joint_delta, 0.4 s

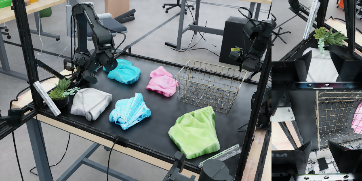R joints -46 49 54 -77 2 -132, 124 -352 170, 24 20 -95, 6 97 22, 46. L joints -33 101 74 -75 38 107, -238 289 124, -43 47 -77, 73 68 1, 50. Camera -1107 -469 747, 76 41 -51, 48 -88 0

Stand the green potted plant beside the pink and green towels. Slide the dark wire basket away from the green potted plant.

R500537510489505460499 L490541526477506546499
